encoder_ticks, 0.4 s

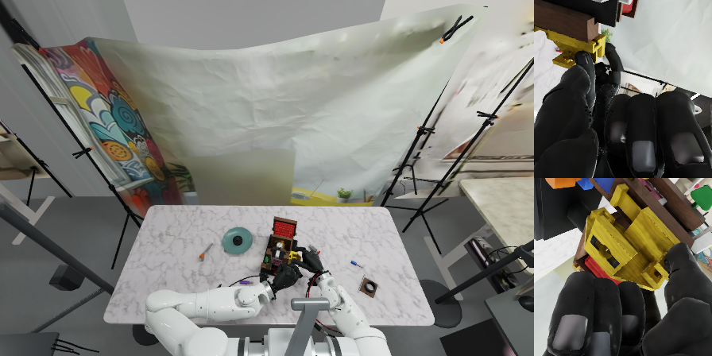R joints -102 -59 69 -110 -23 0 -9, 436 -82 204, 26 97 1, -97 26 1, 29, tips 17 -133 209, 29 -158 195, 12 -122 113, 25 -126 115, 25 -115 98. L joints 37 -40 7 -128 113 16 -18, 359 -46 251, 66 -20 -72, 30 -82 49, 23, tips -12 151 189, -1 171 193, -9 130 109, -4 127 98, 8 126 85. Camera -88 66 1320, 69 -1 -73, -1 -100 1
884,1380,2839,800,1783,2050,1951,29,17,-133,209,29,-158,195,12,-122,113,25,-126,115,25,-115,98,2474,1597,2124,588,3330,2226,1848,23,-12,151,189,-1,171,193,-9,130,109,-4,127,98,8,126,85

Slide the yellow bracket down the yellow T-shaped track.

888,1372,2830,831,1773,2029,1935,0,17,-133,209,29,-159,195,12,-122,113,25,-126,115,25,-115,98,2474,1597,2124,588,3330,2226,1848,27,-12,152,188,-1,170,193,-9,130,109,-4,127,98,8,126,85
